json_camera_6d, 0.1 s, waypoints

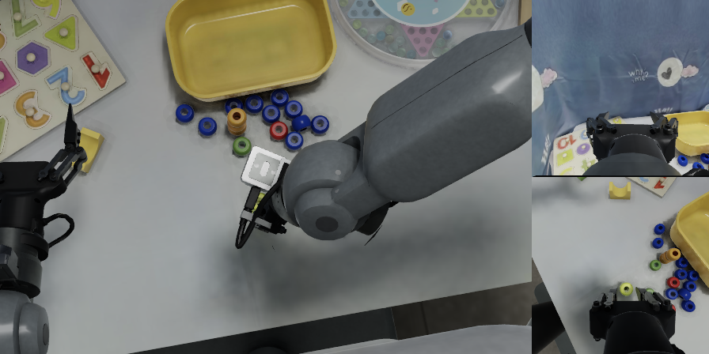R -6 35 1036, -24 9 97, 34 -93 17, 41. L -285 -83 897, -4 -90 44, 100 -3 2, 89. Camera 1080, 0 -18 -98
{"right": {"position": [-0.006, 0.035, 1.036], "rotation": [-0.910, -0.367, -0.193, 0.338, -0.926, 0.171], "gripper": 0.041}, "left": {"position": [-0.285, -0.083, 0.897], "rotation": [-0.001, -0.444, -0.896, 0.999, -0.032, 0.015], "gripper": 0.089}}

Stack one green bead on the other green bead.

{"right": {"position": [-0.006, 0.031, 1.012], "rotation": [-0.910, -0.366, -0.193, 0.337, -0.927, 0.165], "gripper": 0.041}, "left": {"position": [-0.285, -0.083, 0.897], "rotation": [-0.001, -0.444, -0.896, 0.999, -0.032, 0.015], "gripper": 0.089}}
